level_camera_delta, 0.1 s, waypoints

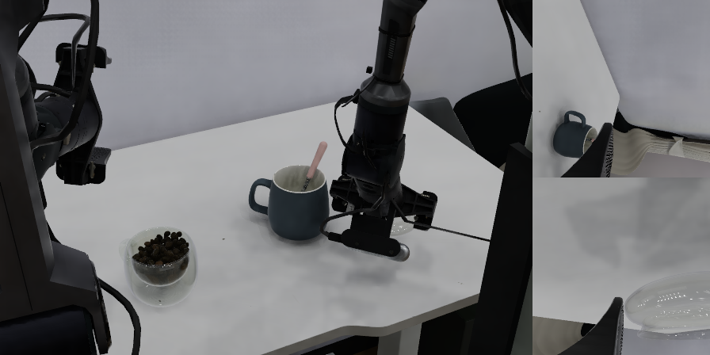R 175 621 891, 22 78 59, -93 -1 36, 91. L -193 381 764, 14 29 95, 6 -96 29, 99. Camera 669, 0 53 85, 100 0 0

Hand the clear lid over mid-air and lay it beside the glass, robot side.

R490440490499524510459 L500500500499499501501
